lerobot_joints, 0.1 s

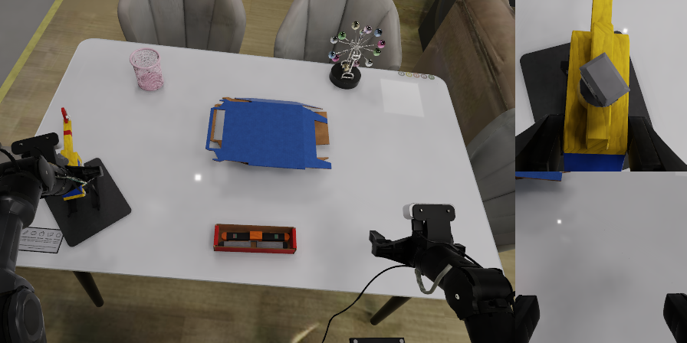R joints 0 53 -43 2 42 1, 248 -278 196, 62 3 -78, 5 -100 0, 84. L joints 17 94 -64 0 41 -6, 355 406 127, 45 15 -88, 35 -94 2, 40. Camera 6 47 814, 51 -6 -86, 3 -100 9
{"right_j1.pos": 0.0, "right_j2.pos": 52.6, "right_j3.pos": -43.0, "right_j4.pos": 1.9, "right_j5.pos": 41.8, "right_j6.pos": 1.4, "right_grip.pos": 94, "left_j1.pos": 17.0, "left_j2.pos": 94.4, "left_j3.pos": -64.1, "left_j4.pos": 0.2, "left_j5.pos": 40.5, "left_j6.pos": -5.9, "left_grip.pos": 45}

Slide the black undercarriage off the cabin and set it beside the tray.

{"right_j1.pos": 0.0, "right_j2.pos": 52.6, "right_j3.pos": -43.0, "right_j4.pos": 1.9, "right_j5.pos": 41.8, "right_j6.pos": 1.4, "right_grip.pos": 94, "left_j1.pos": 13.6, "left_j2.pos": 92.7, "left_j3.pos": -69.3, "left_j4.pos": 3.2, "left_j5.pos": 36.1, "left_j6.pos": 2.2, "left_grip.pos": 0}
